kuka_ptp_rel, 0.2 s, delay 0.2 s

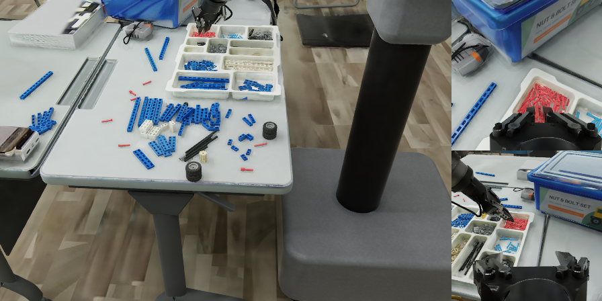R joints -125 68 70 136 31 -27 -25, 290 -334 122, 78 19 -60, 23 -97 -1, 88. L joints 155 89 -92 -82 -108 22 -21, 477 -239 28, 29 -50 -82, -87 -50 0, 11. Camera 326 934 568, 5 -77 -64, -100 -7 0

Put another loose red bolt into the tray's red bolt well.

L: PTP_REL {A1 -0.72, A2 -0.66, A3 -0.57, A4 -1.10, A5 -1.19, A6 0.97, A7 -0.76}
L: GRIP(12.0)
